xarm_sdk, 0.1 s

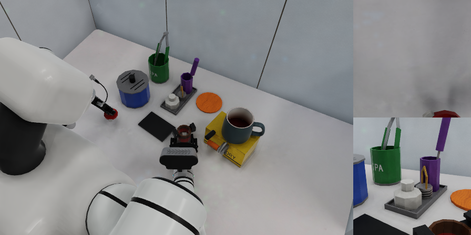R 392 -54 18, 83 45 -33, 48 -88 0, 47. L 333 199 68, 40 -8 -91, 18 98 0, 20. Camera -61 -293 835, 51 30 -81, 51 -86 0
right.set_servo_cartesian([391.6, -53.8, 18.3, 179.8, -70.5, 29.0])
right.set_gripper_position(642)
left.set_servo_cartesian([333.3, 198.8, 68.2, -179.7, 24.2, 170.0])
left.set_gripper_position(269)

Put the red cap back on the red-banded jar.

right.set_servo_cartesian([391.7, -54.1, 18.4, 179.9, -70.5, 28.8])
right.set_gripper_position(10)
left.set_servo_cartesian([339.9, 168.2, 81.2, -179.3, 23.8, 168.6])
left.set_gripper_position(0)
